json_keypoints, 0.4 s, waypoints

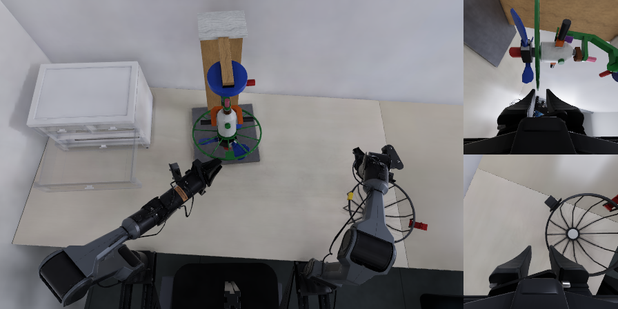R 323 -456 164, 18 -30 -94, -91 -40 -5, 32. L 289 44 265, 72 -67 -17, 25 3 97, 19. Camera -6 -3 1088, 37 0 -93, 6 -100 2
{"right": {"points": [301.3, -420.3, 275.9, 347.2, -446.0, 164.9, 299.3, -467.0, 162.3]}, "left": {"points": [202.9, 125.0, 285.6, 294.2, 44.6, 284.2, 284.3, 43.5, 246.5]}}

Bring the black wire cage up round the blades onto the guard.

{"right": {"points": [297.8, -427.5, 268.3, 338.6, -454.9, 155.9, 292.1, -476.9, 156.1]}, "left": {"points": [200.5, 126.0, 284.4, 291.3, 45.2, 281.5, 281.3, 44.8, 243.7]}}
